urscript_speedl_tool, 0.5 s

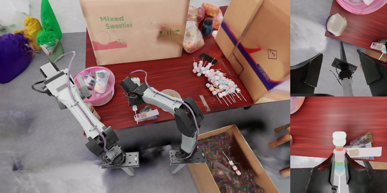R -89 814 473, -20 84 50, 97 12 19, 21. L -339 633 381, -22 88 43, 87 -2 50, 87. Camera 1618, -2 84 53, 100 3 0

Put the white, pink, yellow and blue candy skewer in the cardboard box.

speedl(in_tool([-0.011, 0.284, -0.050, -0.14, -0.01, 0.15]), a=5) # right
rq_move(199) # right
speedl(in_tool([0.000, 0.000, 0.000, 0.00, 0.00, 0.00]), a=5) # left
rq_move(0) # left
